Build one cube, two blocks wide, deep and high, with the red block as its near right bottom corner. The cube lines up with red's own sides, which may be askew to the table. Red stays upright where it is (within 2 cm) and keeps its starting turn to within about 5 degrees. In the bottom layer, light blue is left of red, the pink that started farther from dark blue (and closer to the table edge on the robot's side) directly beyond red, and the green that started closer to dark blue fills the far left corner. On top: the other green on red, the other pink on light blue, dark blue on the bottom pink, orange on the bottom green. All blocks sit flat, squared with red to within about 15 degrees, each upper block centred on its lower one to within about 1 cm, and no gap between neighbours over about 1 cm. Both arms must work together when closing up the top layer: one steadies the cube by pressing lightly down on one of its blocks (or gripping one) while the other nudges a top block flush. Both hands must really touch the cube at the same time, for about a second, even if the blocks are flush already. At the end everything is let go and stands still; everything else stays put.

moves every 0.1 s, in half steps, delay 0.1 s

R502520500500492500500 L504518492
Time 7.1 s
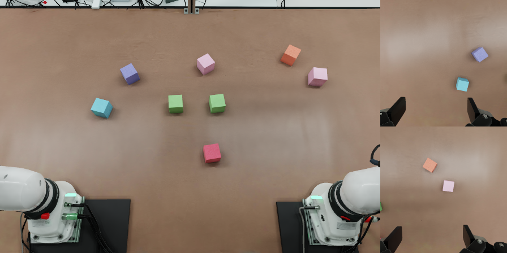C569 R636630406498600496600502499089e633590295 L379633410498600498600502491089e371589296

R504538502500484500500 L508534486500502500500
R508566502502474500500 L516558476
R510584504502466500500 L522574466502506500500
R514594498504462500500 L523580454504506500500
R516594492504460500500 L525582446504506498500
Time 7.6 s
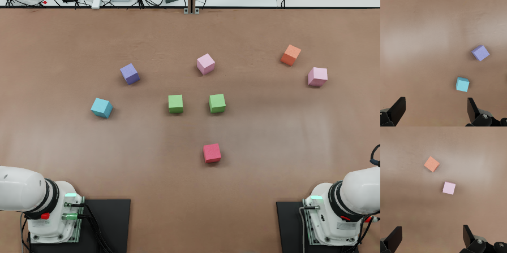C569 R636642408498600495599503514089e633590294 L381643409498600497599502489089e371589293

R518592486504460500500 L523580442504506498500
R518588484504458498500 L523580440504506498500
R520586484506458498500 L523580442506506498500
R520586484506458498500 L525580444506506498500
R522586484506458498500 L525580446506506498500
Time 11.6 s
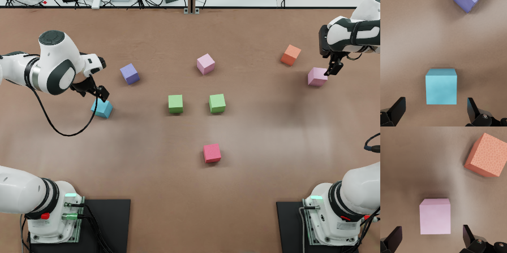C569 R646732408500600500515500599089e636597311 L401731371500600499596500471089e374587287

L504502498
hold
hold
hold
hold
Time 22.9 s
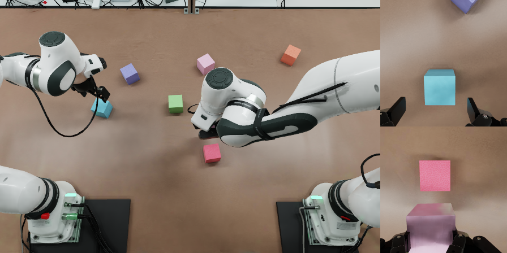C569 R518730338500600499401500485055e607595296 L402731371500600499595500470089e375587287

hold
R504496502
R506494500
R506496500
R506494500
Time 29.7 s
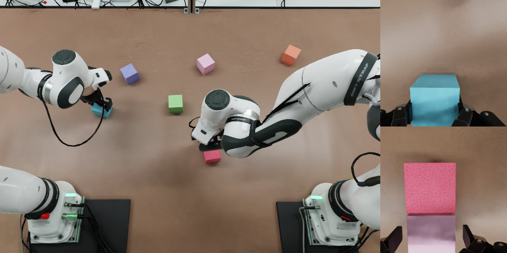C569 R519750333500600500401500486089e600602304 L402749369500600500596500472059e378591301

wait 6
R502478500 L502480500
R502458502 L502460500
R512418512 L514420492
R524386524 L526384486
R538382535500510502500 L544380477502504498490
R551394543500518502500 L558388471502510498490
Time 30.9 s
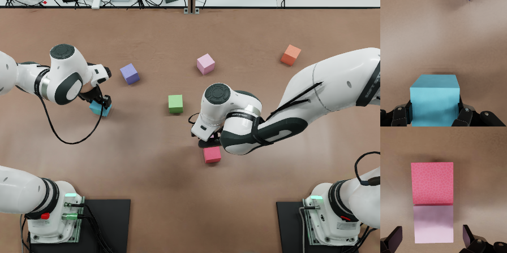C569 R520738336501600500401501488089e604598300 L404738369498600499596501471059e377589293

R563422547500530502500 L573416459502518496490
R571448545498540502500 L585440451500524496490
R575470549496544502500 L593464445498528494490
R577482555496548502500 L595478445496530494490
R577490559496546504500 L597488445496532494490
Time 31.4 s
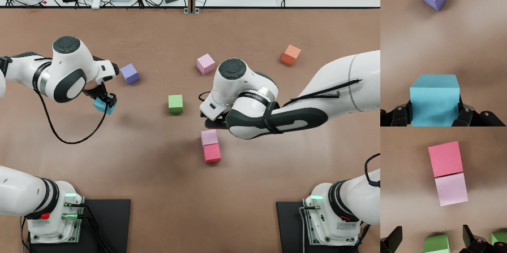C569 R529727346502600502400502508089e611593293 L415726363497600502591503460059e375586278

R575494559496546504500 L597492445496532494490
R575496559498544504500 L599494447494530494490
R573496557498544504500 L599492447494530494490
R571494557498544504500 L601492449494530494490
R571494557498544504500 L605492451494530494490
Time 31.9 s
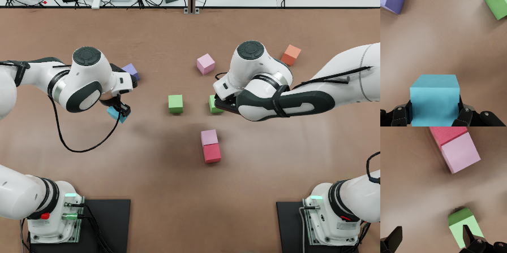C569 R543726360502600501406502535089e615592293 L430725353497600502583504444059e377586276

R571494557498544504500 L607492453494530494490
R569494557498544506500 L609494451492530494490
R567492559498544506500 L611498451492530494490
R565492561498544506500 L613502451490530494490
R563492565498546506500 L615506450490530494490
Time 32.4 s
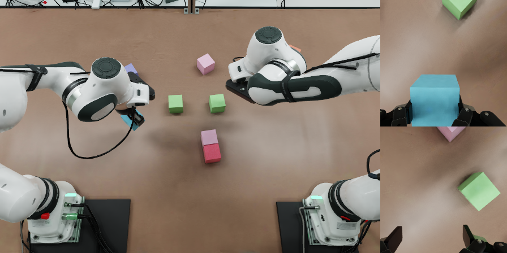C569 R557726372503600501419502558089e618592295 L445723345498600504572505431059e378586275

R559492565498546506500 L615508450490530496490
R559494567498544506500 L615508450490530496490
R557498567498544506500 L613508451490530498490
R555502569496544506500 L613506453490532498490
R555506571496544506500 L611506455492532500490
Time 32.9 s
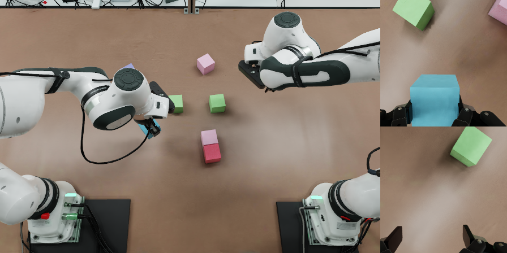C569 R570724384503600502438500578089e620592297 L462722335499600504560503420059e382587278

R553510573496544506500 L611508455492532500490
R553512575496544506500 L613508453492532500490
R553512577496544506500 L613510451492530500490
R555512577496544506500 L613510449490530500490
R555512579496542506500 L613512449490528500490
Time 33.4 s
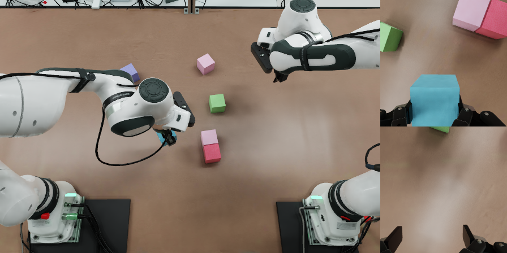C569 R583723396503600502461499592089e622594302 L478722327499600504544504410059e388589283

R555512579496542506500 L613512449492526500490
R555512579496542508500 L613520449492528500490
R555512579496544508500 L611526447492528500490
R555512579496544508500 L597544453492530500490
R555514579498544506500 L585560459492532502490
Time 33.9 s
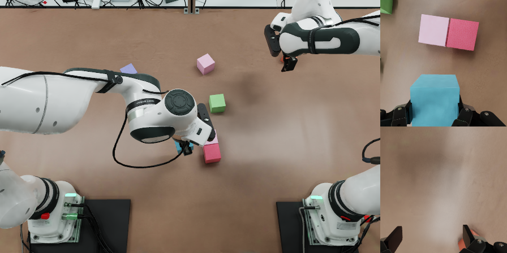C569 R597723411503600501490499599089e625597310 L495722318500600504525503403059e397593290

R553514581498544506500 L562558471492526502490
R553514581498544508500 L546550481490518500490
R555514581498542508500 L536534490492512500490
R557514583498542508500 L530522494494510498490
R555518581498540508500 L528514496496508498490
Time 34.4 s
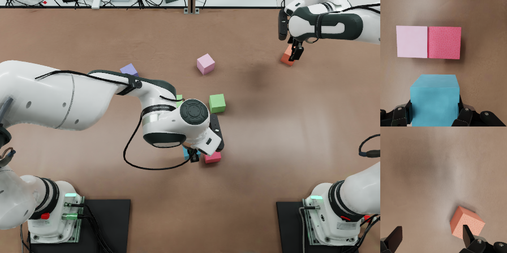C569 R608723422503600501514498599089e626601316 L500729316499600502517502401059e403596295

R547522575498536506500 L526512494496506498490
R535524564498530506500 L526512494494506498490
R525530554498528506500 L524512494494506498490
R517534544498528508500 L522514494494504498490
R514534538498526508500 L516512492
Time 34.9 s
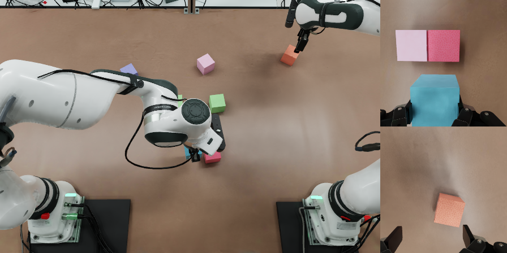C569 R618724432503600501534498594089e628606323 L501729316499600502514502401059e404597296

R512532532498522508500 L512510492
R512528530498520506500 L506504494
R506522524500514506500 L502498496
R502524520500514506500 L500494498
R500526516500514506500 L498494500
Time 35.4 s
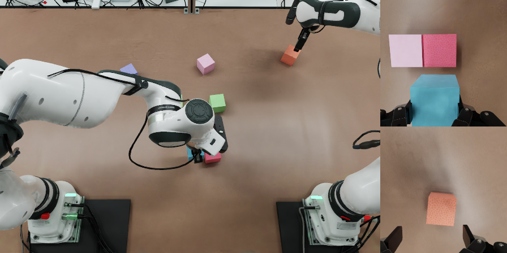C569 R620727436503600500545499589089e628610327 L503731315499600499514500401059e406599298

R500530516500516506500 L496494500
R500532518500514506500 L494494500
R500528518500510506500 L494496500
R498522518502508506500 L494496500
R498518518502506506500 L494496500
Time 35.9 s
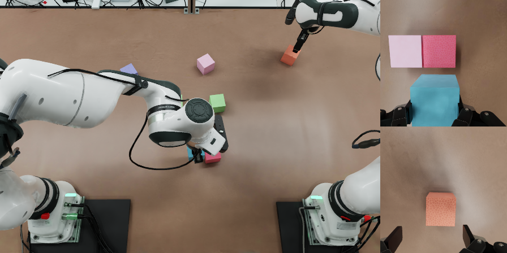C569 R621730436503600499551500586089e628611328 L504731315500600499514499401059e406599298

R496514518502504506500 L494496500
R496514518502502506500 L494496500
R496514516502502506500 L494498500
R498514514 L492500500
R498512512 L494500498
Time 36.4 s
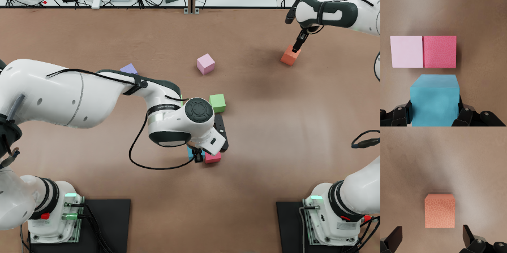C569 R621731437501600499553500585089e628612329 L504730315500600499514499401059e405598298

R498506508 L494502500
R498502504 L498500500
hold
R500496500
R502496498
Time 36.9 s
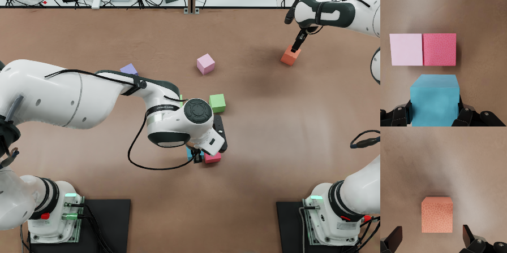C569 R620732438500600500552500585089e628613330 L503730315500600500514500401059e405598297

R502496498
R502498496
R500498496
R500498496
R500498496
R500498496
R500498496 L502518498
R500498496 L504536496
R500498496 L504558496
R500498496 L504574496
R500498496 L508568496
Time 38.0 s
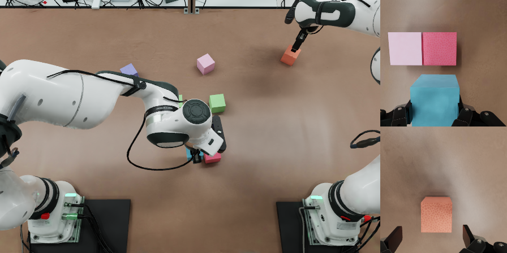C569 R621732438500600500552500585089e628613330 L502733315500600499514499401059e406599298

R500498496 L510568496
R500498496 L514562498
R500498496 L514554500
R500498496 L518548500
R500500496 L524540502
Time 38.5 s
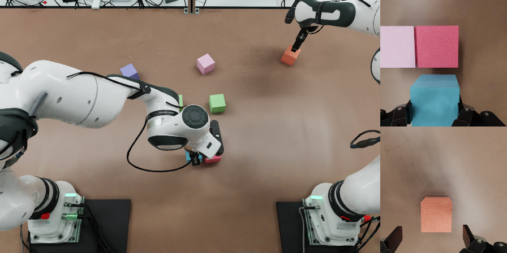C569 R621732439500600500552500585089e628613330 L502742314500600498514498401059e410602301

R500500496 L524532502
R500500496 L528528502
L530528502
L526528502
L524530502
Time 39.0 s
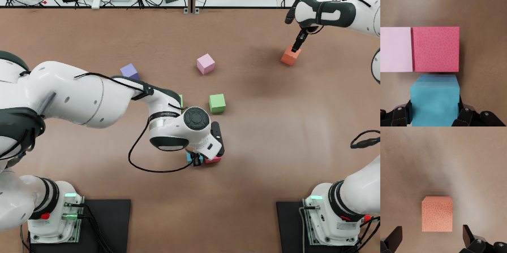C569 R621732438500600500552500585089e628613330 L503744314500600498514498401059e411604302

L520530502
L520530502
L520528502
L520528502
L518524502
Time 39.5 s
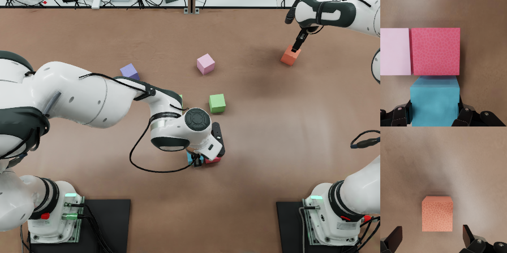C569 R621732438500600500552500585089e628613330 L503746315500600498514498401059e412605303

L518522502
L518520502
L518520502
L518520502
L516518500
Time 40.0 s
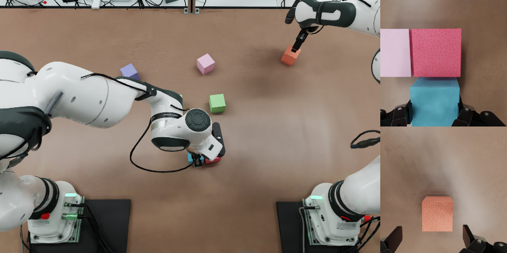C569 R621732438500600500552500585089e628613330 L504747315500600499514499401059e413605303

L512514498
L506508500
hold
L498496502
L496496502
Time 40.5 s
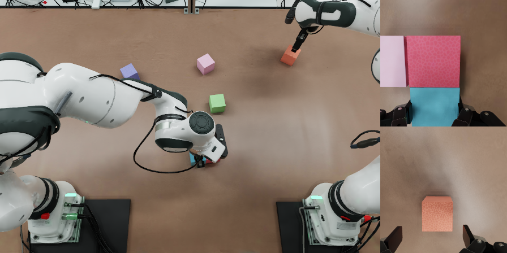C569 R621732438500600500552500585089e628613330 L506750315500600499514499401059e416608305

L496496500
L496496500
L496496500
L496496500
L496496500
L496496500
L496496500
L496496500502500500531
L496496500502500500531
L496496500500500500531
L496498498500500500522
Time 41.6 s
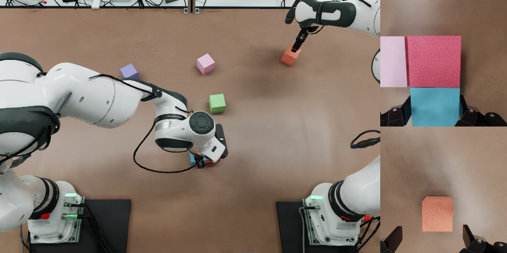C569 R621732438500600500552500585089e628613330 L506749315500600500514500401074e415608305

L496498498500500500509
L494500498
L494500498
L496500498
hold
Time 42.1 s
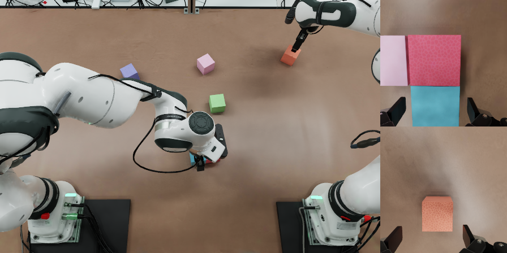C569 R621732438500600500552500585089e628613330 L506749315500600500514500401089e415607304

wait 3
L500480502
L500460502
L496434510
L490414514
L480406526
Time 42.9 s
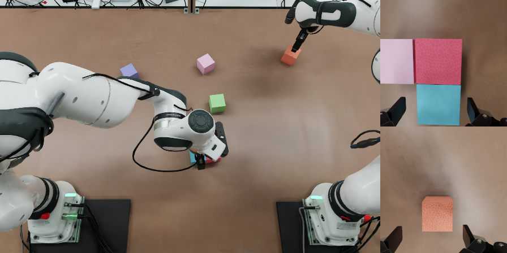C569 R621732438500600500552500585089e628613330 L507744316501600501515501401089e413605303

L472408536
L465422552496506504500
L461436561496508504500
L461456569494508502500
L461470571494508502500
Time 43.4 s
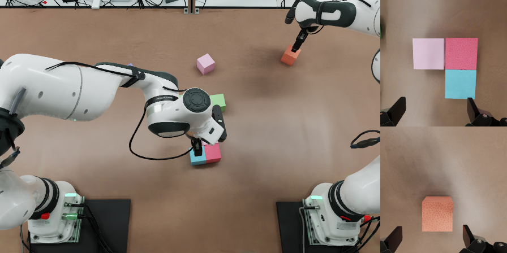C569 R621732438500600500552500585089e628613330 L503729326501600503514503401089e405599299

L461482573492508502500
L463490574492508502500
L463494576494508502500
L465494580494508502500
L469494582494508502500
